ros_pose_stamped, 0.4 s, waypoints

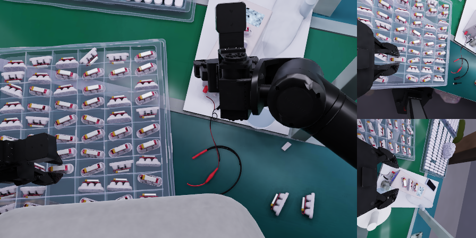R 524 -66 192, 61 5 -79, 19 -98 9, 74. L 250 281 56, 11 -31 -94, -96 -29 -2, 22. Camera 150 -26 891, 31 5 -95, 16 -99 0
right_pose: {position: {x: 0.5238, y: -0.0661, z: 0.1920}, orientation: {x: 0.941, y: 0.104, z: 0.321, w: 0.011}}
right_gripper: {position: 0.0737}
left_pose: {position: {x: 0.2496, y: 0.2807, z: 0.0560}, orientation: {x: 0.791, y: -0.588, z: 0.141, w: 0.093}}
left_gripper: {position: 0.0221}

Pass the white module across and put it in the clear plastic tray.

right_pose: {position: {x: 0.5840, y: -0.0784, z: 0.1956}, orientation: {x: 0.971, y: 0.015, z: 0.237, w: 0.024}}
right_gripper: {position: 0.0741}
left_pose: {position: {x: 0.2461, y: 0.2820, z: 0.0245}, orientation: {x: 0.793, y: -0.585, z: 0.139, w: 0.095}}
left_gripper: {position: 0.0000}
